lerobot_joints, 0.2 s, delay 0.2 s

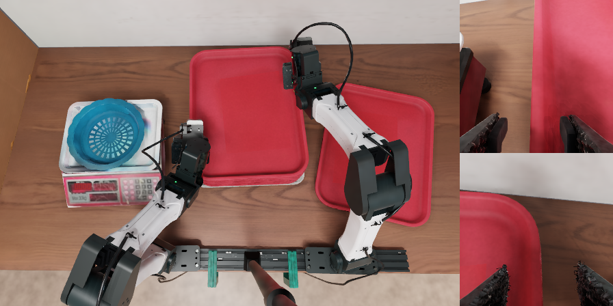R joints 16 116 87 -10 17 2, 555 -142 166, 79 -8 -60, 3 -99 17, 43. L joints -26 75 28 9 -28 -8, 343 181 129, 84 14 -53, 5 -98 -18, 37. Camera 32 45 916, 31 2 -95, 1 -100 -2
{"right_j1.pos": 16.5, "right_j2.pos": 115.9, "right_j3.pos": 86.9, "right_j4.pos": -9.8, "right_j5.pos": 16.9, "right_j6.pos": 1.5, "right_grip.pos": 48, "left_j1.pos": -26.3, "left_j2.pos": 75.0, "left_j3.pos": 28.4, "left_j4.pos": 9.3, "left_j5.pos": -28.4, "left_j6.pos": -7.9, "left_grip.pos": 41}

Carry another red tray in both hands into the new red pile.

{"right_j1.pos": 16.5, "right_j2.pos": 118.8, "right_j3.pos": 84.0, "right_j4.pos": -8.0, "right_j5.pos": 16.1, "right_j6.pos": 0.8, "right_grip.pos": 48, "left_j1.pos": -26.8, "left_j2.pos": 73.8, "left_j3.pos": 27.0, "left_j4.pos": 9.4, "left_j5.pos": -28.0, "left_j6.pos": -8.1, "left_grip.pos": 42}
